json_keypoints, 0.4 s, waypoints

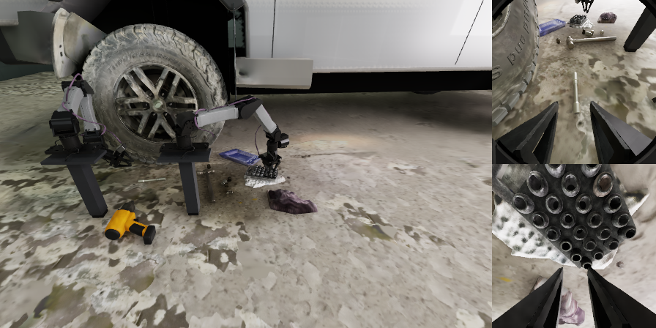R 246 -647 72, 1 -1 -100, 55 -84 1, 33. L 256 153 139, 10 -85 -52, -99 -11 0, 45. Camera -878 -454 789, 86 -4 -51, -4 -100 0
{"right": {"points": [243.7, -646.5, 192.1, 230.9, -625.2, 71.7, 260.1, -669.6, 72.5]}, "left": {"points": [243.7, 255.4, 201.3, 223.3, 149.6, 139.3, 287.9, 157.0, 139.6]}}

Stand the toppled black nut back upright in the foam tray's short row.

{"right": {"points": [243.1, -650.7, 200.2, 231.4, -630.0, 79.5, 260.8, -675.7, 81.0]}, "left": {"points": [243.8, 255.0, 202.3, 223.3, 149.1, 140.3, 288.3, 156.8, 140.2]}}
